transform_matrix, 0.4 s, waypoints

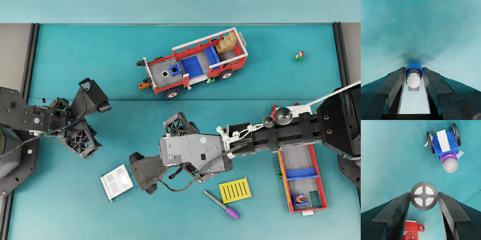R 11 -30 77, 24 -28 -93, 85 52 7, 27. L 60 246 26, 16 -20 -97, -77 -63 0, 16. Camera -149 8 809, 29 1 -96, 0 -100 -1
right matrix: -0.461 0.853 0.245 0.011 0.809 0.517 -0.278 -0.030 -0.364 0.070 -0.929 0.077; gripper: 0.027
left matrix: 0.613 -0.775 0.155 0.060 -0.749 -0.632 -0.197 0.246 0.251 0.004 -0.968 0.026; gripper: 0.016

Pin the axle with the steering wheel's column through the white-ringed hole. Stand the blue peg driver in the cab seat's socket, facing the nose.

right matrix: -0.447 0.894 0.022 0.125 0.886 0.440 0.147 0.018 0.122 0.086 -0.989 0.117; gripper: 0.000
left matrix: 0.613 -0.774 0.156 0.060 -0.749 -0.633 -0.195 0.246 0.250 0.003 -0.968 0.026; gripper: 0.000
